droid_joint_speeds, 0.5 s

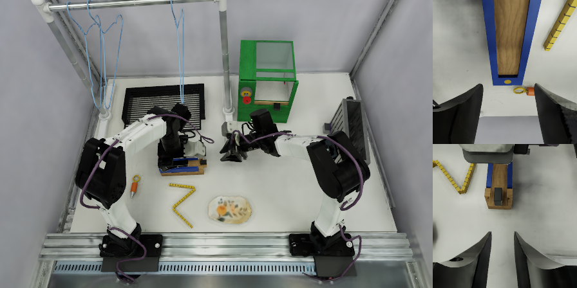R joints 29 104 54 7 -57 -38, 295 4 91, -5 93 -36, 100 5 0, 26. L joints -26 102 74 -64 -1 59, 280 206 80, -3 2 -100, -100 -7 3, 66. Camera -174 -13 980, 50 4 -87, 0 -100 -4

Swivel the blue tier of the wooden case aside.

[0.10, 0.04, -0.03, 0.19, 0.11, 0.14, 0.71, 0.09, -0.03, -0.19, 0.15, -0.01, 0.11, 0.19]
